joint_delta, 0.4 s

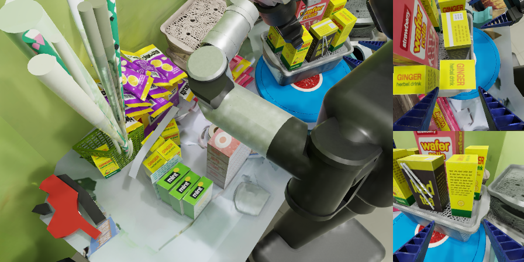R joints 63 -20 -8 -134 42 -19 -24, 218 -322 160, 96 8 -26, 8 -100 0, 84. L joints -87 28 -56 -85 95 75 123, 335 -139 243, -15 -52 -84, -96 29 0, 70. Camera -19 517 1014, 35 -29 -89, -64 -77 0

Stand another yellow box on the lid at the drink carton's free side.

R500500500500500500500501 L492573543479553553525515
